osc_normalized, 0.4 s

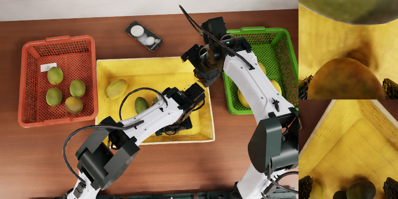R 419 -131 144, 26 25 -93, -70 -62 -37, 80. L 250 -49 39, -1 1 -100, 18 -98 -2, 72. Camera 41 24 898, 35 0 -94, -4 -100 -1

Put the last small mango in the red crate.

[0.000, 0.000, 0.000, 0.000, 0.000, 0.000, -0.81, 0.004, -0.005, -0.003, 0.005, -0.004, -0.006, -0.28]
